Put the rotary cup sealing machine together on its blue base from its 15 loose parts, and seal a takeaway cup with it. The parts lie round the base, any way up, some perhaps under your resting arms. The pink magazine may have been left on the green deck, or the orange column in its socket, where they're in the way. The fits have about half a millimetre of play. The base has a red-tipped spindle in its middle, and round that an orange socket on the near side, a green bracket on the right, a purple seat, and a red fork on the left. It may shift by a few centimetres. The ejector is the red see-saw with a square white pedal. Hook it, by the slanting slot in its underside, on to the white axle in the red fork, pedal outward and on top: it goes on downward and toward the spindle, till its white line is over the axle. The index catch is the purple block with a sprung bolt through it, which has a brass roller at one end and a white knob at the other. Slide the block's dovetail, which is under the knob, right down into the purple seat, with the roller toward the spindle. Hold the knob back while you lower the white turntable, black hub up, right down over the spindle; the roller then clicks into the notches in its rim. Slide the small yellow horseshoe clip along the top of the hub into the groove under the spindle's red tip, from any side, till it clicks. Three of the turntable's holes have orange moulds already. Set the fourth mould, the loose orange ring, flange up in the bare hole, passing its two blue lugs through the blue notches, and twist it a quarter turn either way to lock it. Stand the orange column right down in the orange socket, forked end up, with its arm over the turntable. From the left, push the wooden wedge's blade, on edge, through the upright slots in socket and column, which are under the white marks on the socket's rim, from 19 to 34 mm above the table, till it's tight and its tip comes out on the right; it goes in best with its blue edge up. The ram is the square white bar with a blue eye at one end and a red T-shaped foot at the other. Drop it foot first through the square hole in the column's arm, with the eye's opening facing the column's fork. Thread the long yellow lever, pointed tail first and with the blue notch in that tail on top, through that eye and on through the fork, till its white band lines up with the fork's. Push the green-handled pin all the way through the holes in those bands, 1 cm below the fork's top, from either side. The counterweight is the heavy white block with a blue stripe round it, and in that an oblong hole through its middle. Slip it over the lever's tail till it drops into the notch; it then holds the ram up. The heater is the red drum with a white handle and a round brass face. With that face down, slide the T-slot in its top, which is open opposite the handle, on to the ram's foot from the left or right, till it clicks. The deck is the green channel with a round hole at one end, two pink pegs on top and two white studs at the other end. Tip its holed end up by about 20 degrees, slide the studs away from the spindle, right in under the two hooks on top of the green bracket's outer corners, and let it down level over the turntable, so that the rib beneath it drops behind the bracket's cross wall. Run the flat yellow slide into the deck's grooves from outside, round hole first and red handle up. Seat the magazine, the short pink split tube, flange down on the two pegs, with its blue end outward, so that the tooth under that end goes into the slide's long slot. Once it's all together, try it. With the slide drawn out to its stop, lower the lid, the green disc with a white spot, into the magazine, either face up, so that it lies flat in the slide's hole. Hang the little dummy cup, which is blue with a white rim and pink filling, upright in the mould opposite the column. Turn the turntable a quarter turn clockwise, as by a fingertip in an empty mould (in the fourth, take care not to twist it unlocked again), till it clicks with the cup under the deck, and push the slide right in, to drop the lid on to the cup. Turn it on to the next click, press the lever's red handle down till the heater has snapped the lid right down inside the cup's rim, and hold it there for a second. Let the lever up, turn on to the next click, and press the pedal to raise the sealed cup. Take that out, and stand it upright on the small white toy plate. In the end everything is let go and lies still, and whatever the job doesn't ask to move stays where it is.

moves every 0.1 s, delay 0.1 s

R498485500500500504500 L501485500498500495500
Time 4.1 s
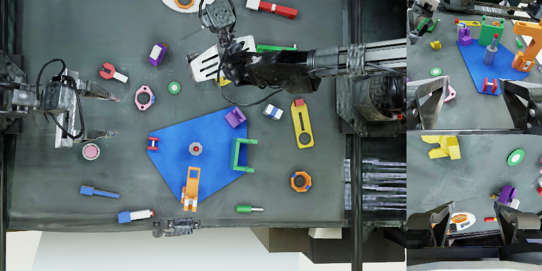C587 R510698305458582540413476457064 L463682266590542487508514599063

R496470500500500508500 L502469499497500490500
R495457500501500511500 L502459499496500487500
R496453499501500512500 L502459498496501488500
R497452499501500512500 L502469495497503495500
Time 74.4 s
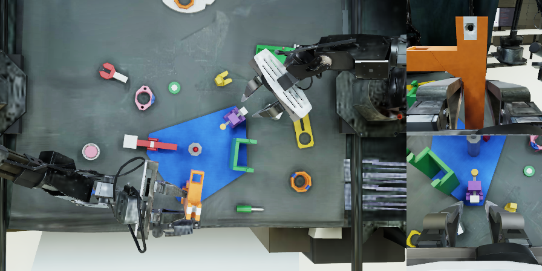C587 R537689270461587470440501580036 L505672222598506481519498598024

L527480527503502509490
L523482528504502509490
L521480530505503509490
L520480531505503508490
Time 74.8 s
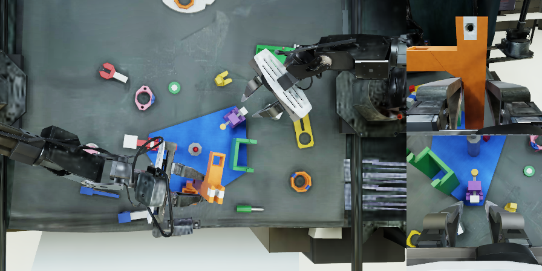C587 R537689270461587470440501580036 L512666231596519479522496597024

L517480536505502508490
L514481538506501509490
L512480538506501508490
L509487541507500510490
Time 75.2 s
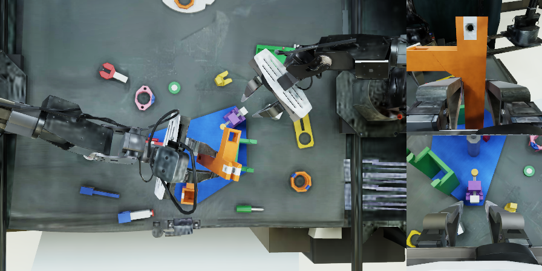C587 R537689270461587470440501580036 L516661243592533478526492596024

L505494543508500512490
L504496535505500510490
L502505532504499510490
L500514530505499512490
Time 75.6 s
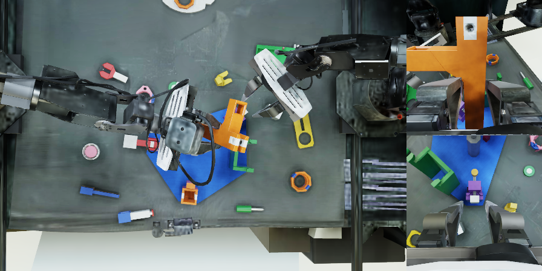C587 R537689270461587470440501580036 L516662257585549481529487595024

L499517528505499512490
L499520530505498512490
L497526530504498513490
L497529529504498514490
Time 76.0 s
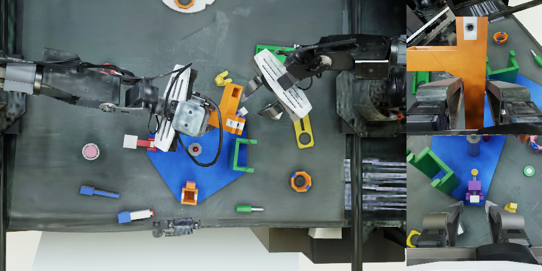C587 R537689270461587470440501580036 L513669266577562484531485594024

L494530531504498515490
L492530531503498516490
L492528530503498515490
L490527530503498515490
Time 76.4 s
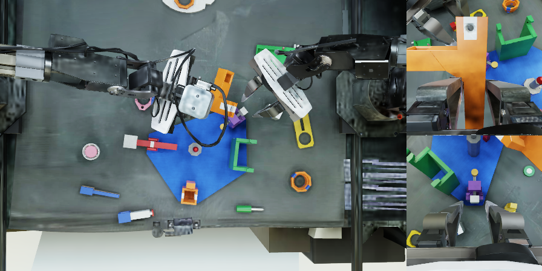C587 R537689270461587470440501580036 L510677275566574488532487594024

L487528530503498515490
L487526530502498515490
L485525531502497515490
L483524531502497516490
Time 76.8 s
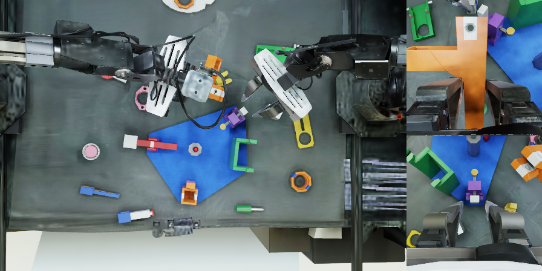C587 R537689270461587470440501580036 L503687285550586492533489594024

L483522529502497515490
L481521529501497515490
L479521529501497516490
L479520528501497516490
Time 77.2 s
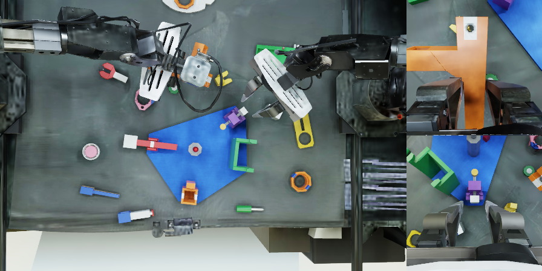C587 R537689270461587470440501580036 L495693294533594495533493594024

L477518528500497516490
L475517528500497516490
L476515526500497515490
L478515523499497514490
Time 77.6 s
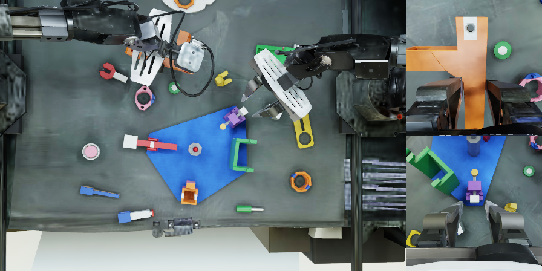C587 R537689270461587470440500580036 L485699302515599497531498595024

L482513519499497512490
L485513517499497510490
L487511514499498508490
L492508510500499506490
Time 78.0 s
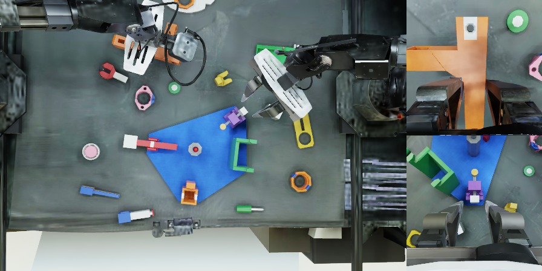C587 R537689270461587470440500580036 L479702307504600497530502596024

L496510507500499504490
L498512505499499503490
L499513505499498502490
L498513505499498502490
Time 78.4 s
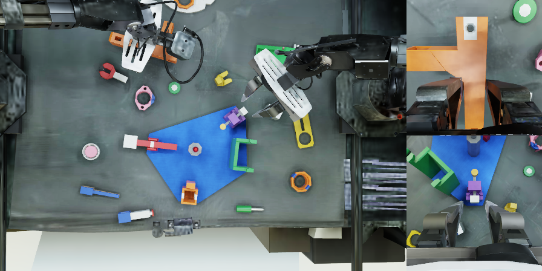C587 R537689270461587470440501580036 L478703308501600497530502595024

L497513505499498503490
L495515503499498504490
L496513503499499503490
L496510503499498503490
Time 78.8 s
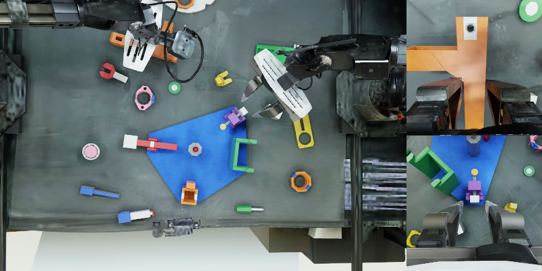C587 R537689270461587470440501580036 L478706309501600497529503596024

L496508502499498503490
L496507502499498502490
L497507502
L497506502
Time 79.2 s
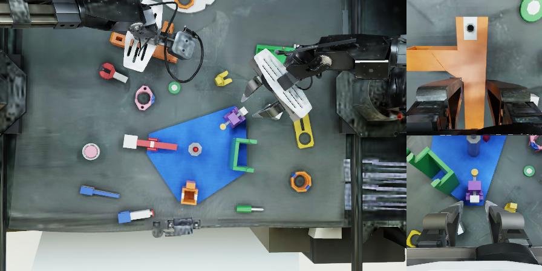C587 R537689270461587470440500580036 L478707309501600497529502596024

L497506502499499503490
L497506502499498502490
L497506502
L497506502
L497506502
L497506502499499503490
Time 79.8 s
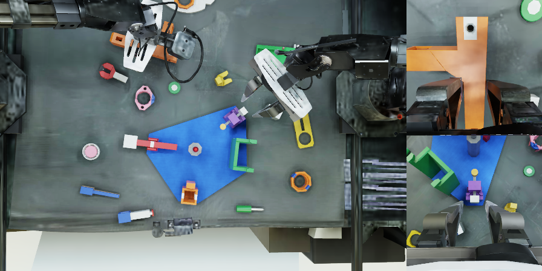C587 R537689270461587470440500580036 L478707309501600497529503596024

L497506502
L497506502
L498505502
L498505502
L498505502
L498505502
L498505502
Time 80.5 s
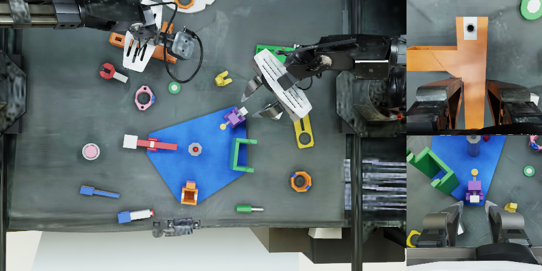C587 R537689270461587470440500580036 L477707309500600497529503596024

L499504502
L499504502
L500504502
L500502502
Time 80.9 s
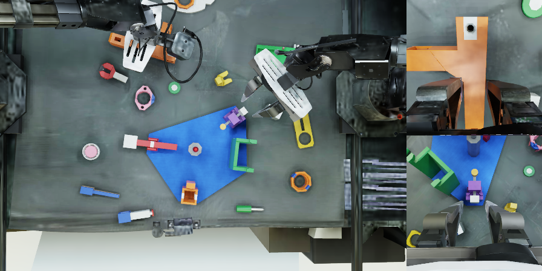C587 R537689270461587470440500580036 L477708309499600497529504596024

L501501502
hold
L501501502
L501501502
hold
L502499502
hold
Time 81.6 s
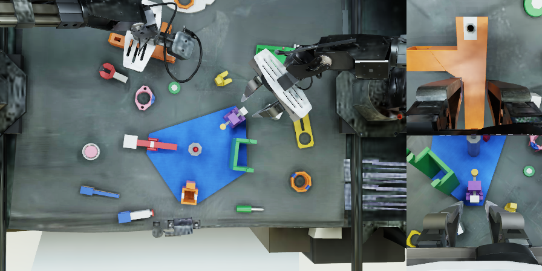C587 R537689270461587470440500580036 L477708309498600496529504596024

hold
L501503500
L501506501
L502508501500499499490
L501507500
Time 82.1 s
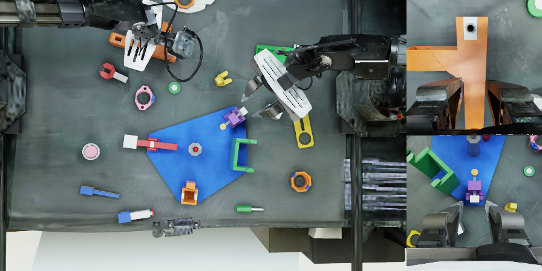C587 R537689270461587470440500580036 L477710310498600497528504596024

L501505500
L500504499
L499504499
L499504499
L499504499
L499504499
L499504499
L499504499
L499504500
L499504499
L499504499
L499504499
L499504499
L499504499500499501523
L499504499500499501523
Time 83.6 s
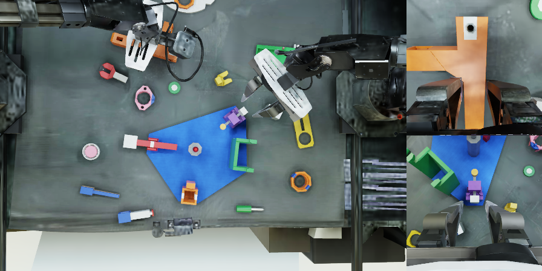C587 R537689270461587470440500580036 L478710310499600497528503596025

L499503500500499500519
hold
hold
L498501499
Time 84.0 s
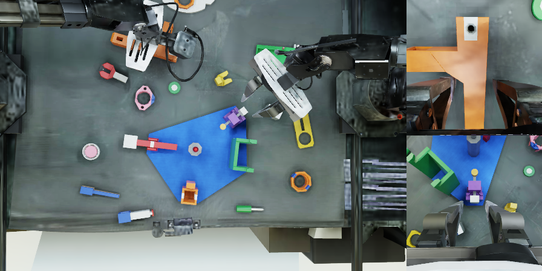C587 R537689270461587470440500580036 L478711310499600497528503596045

L498501499
L498501499
L498501499
L498501499
L498501499
L498501499
L498501499
L498501499
L498501499
L498501499
L498501499
L498501499
L498501499
L498501499
L498501499
L498501499
L498486500
L498471500
L504464503497501497500
L509466506495501494500
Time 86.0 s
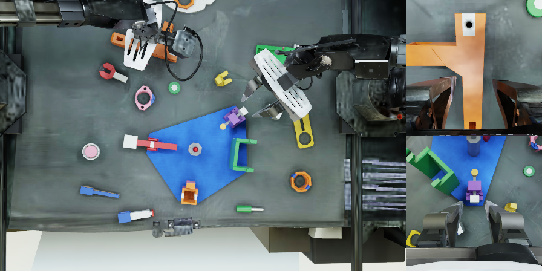C587 R537689270461587470440500580036 L477707310498600496528505596045

L513478511491500490500
L517487515488500486500
L521492522488499482500
L523495526488497480500
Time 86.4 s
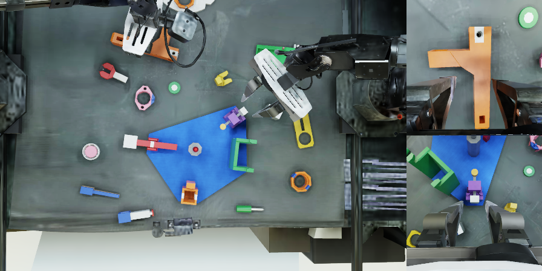C587 R537689270461587470440500580036 L481701314509598484531512594045

L522498531490496480500
L522498534492495480500
L515498524495496486500
L513496525497495487496
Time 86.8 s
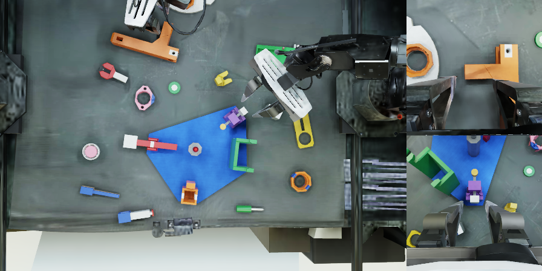C587 R537689270461587470440500580036 L487700325532591474530516594045

L514494529498496485500
L512495530499495486500
L509495535500494486500
L508494536501494486500
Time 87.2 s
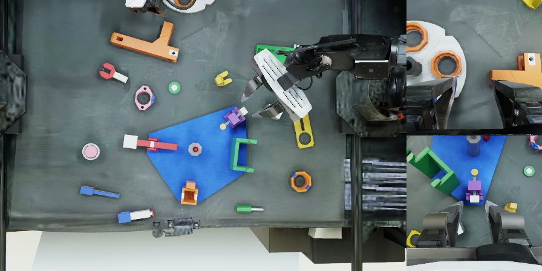C587 R537689270461587470440500580036 L491699336549584475528512595042

L508493535501494486500
L506495534502493488500
L505496529502494490500
L505496523502495492500
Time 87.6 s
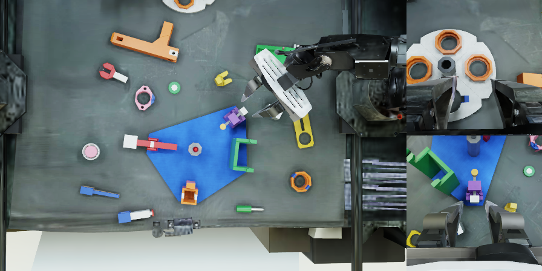C587 R537689270461587470440500580036 L492698348562576481522506597042

L504497519501496494500
L504497515501497495500
L506500510501498496500
L507501506501499497500
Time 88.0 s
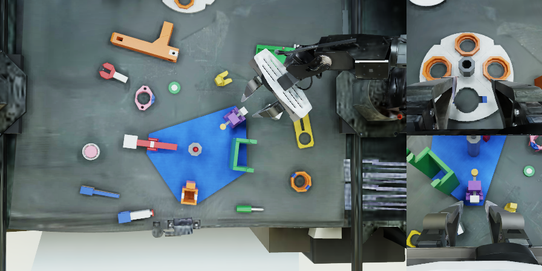C587 R537689270461587470440500580036 L493698353566573484519504598042

L509503503
L509503502500499498500
L509503501
L509502500501500498500
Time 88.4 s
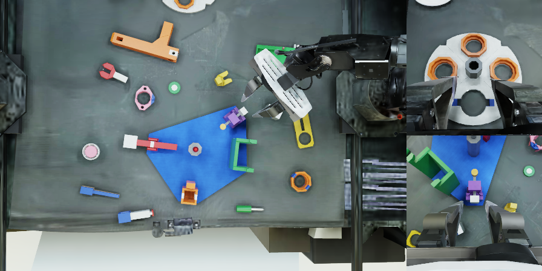C587 R537689270461587470440500580036 L494700355568572486517503598042

L507500498
L506499497
L505498496
L505498495
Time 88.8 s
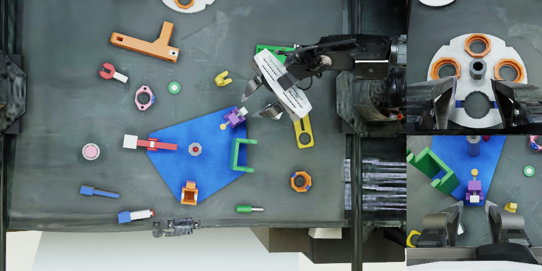C587 R537689270461587470440500580036 L495701356568572487516502599042

L505498495
L505498495
L505498495
L505498495
L504498496
L503498497
hold
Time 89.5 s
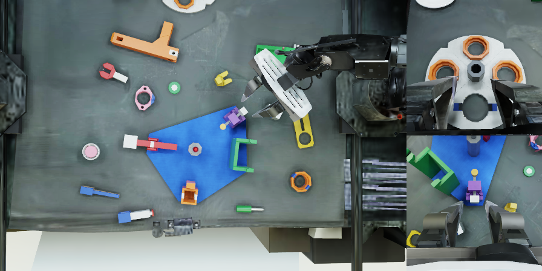C587 R537689270461587470440500580036 L496701355569572487517502599042

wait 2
L505504499
L510509499
L513513498
L511513498
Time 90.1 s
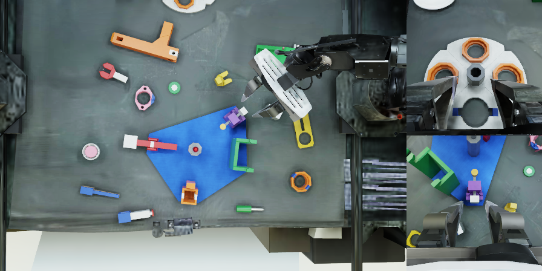C587 R537689270461587470440500580036 L498702355569571487517502599042

L509510498
L505507500
L504505500
L505506500
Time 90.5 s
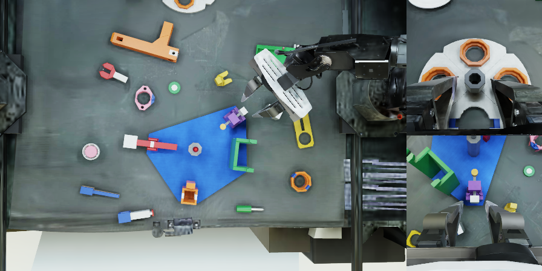C587 R537689270461587470440500580036 L501705354569571487517502598042

L506507500
L506508499
L505506499
L503504500
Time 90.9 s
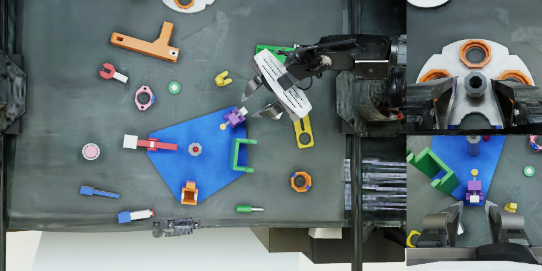C587 R537689270461587470440500580036 L503707354569571487517502598042

L501502500
hold
hold
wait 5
L500500500500500500460
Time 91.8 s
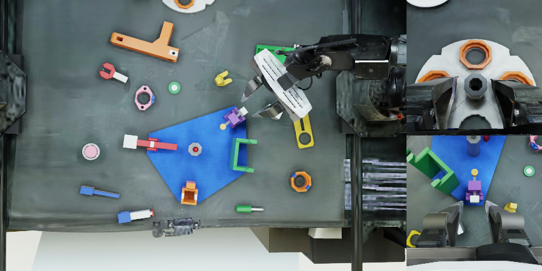C587 R537689270461587470440500580036 L503708354569571487517502599042

L500500500500500500460
L500500500500500500472
L500500500500500500475
L500500500500500500475
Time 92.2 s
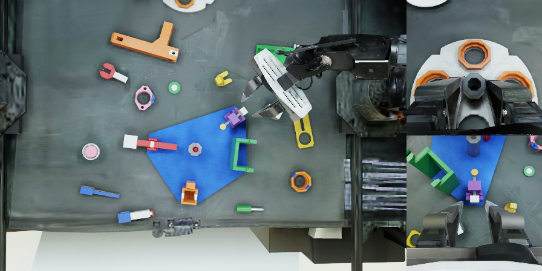C587 R537689270461587470440500580036 L503708354569571487517502598026

L500500500500500500475
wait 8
L501485499
L503469497500502499490
L511455488502506497490
L520443479504510494490
L526440469505514492490
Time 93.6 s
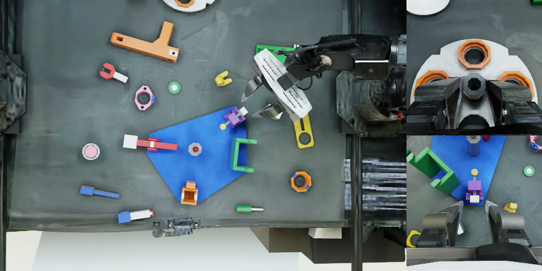C587 R537689270461587470440500580036 L506699351568571483523501597026

L528440462505517492490
L526441460505517492490
L524440458505517491490
L520440458506517491490
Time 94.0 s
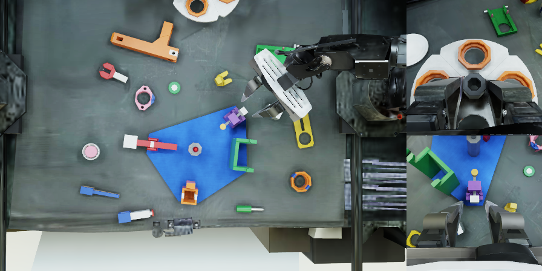C587 R537689270461587470440500580036 L514686339569567473540496592026

L518439456506518491490
L514439455506518491490
L511440453506518491490
L507441453506517491490
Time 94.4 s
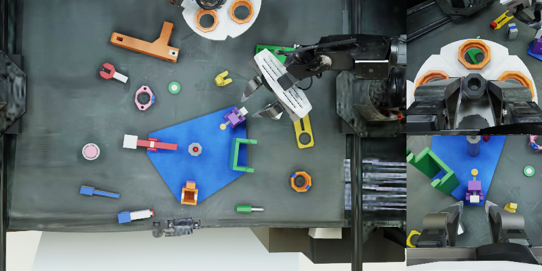C587 R537689270461587470440500580036 L520670324567564462558488581026

L504440453506517491490
L501444451506518492490
L499447451506518492490
L496461452505517495490
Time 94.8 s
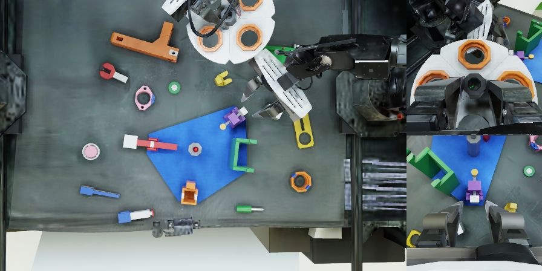C587 R537689270461587470440500580036 L522653305561561450574478563026

L496473454504517497490
L496482465502513499490
L496493467501513501490
L495503467501513503490
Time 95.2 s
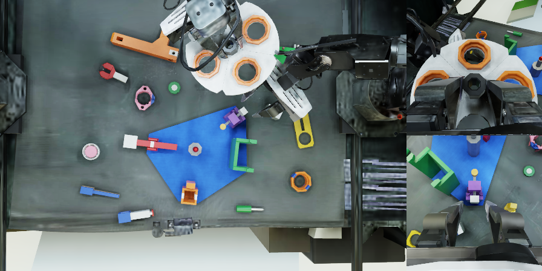C587 R537689270461587470440500580036 L521648292552563442584476550026

L496509468501513504490
L495512464500514505490
L494513463500515506490
L493513468500513506490
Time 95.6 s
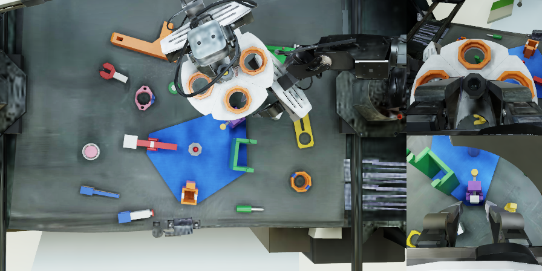C587 R537689270461587470440500580036 L520652280538566435592481535026

L491514467501514506490
L490514466501515506490
L490512469500514505490
L489512468500514506490
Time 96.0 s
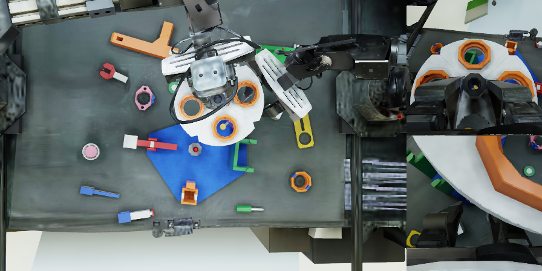C587 R537689270461587470440500580036 L517657268521569431598488518026

L487514467501515507490
L488511472501513506490
L487512472500513505490
L488512476500512504490
